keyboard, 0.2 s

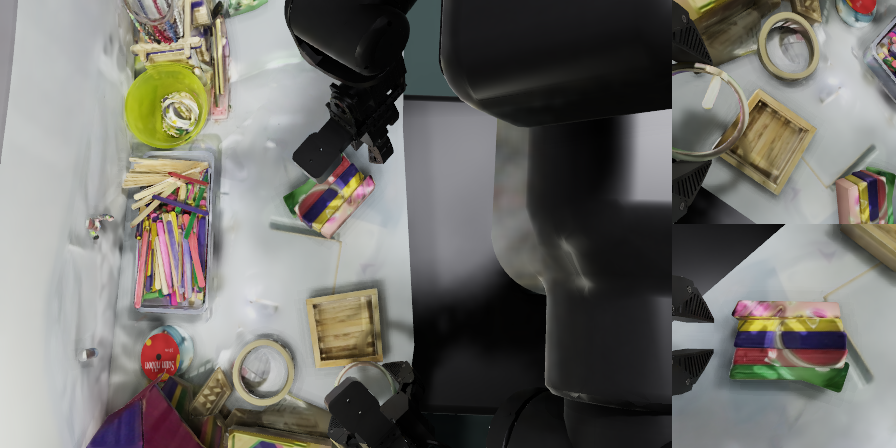R 49 1059 284, 9 99 -8, -75 11 65, 25. L 40 1026 -82, -23 94 26, 75 0 67, 86. Camera 1131, 0 99 15, 100 0 0

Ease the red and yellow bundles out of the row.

R> a1 f10 x1 L> r2 s16 x15
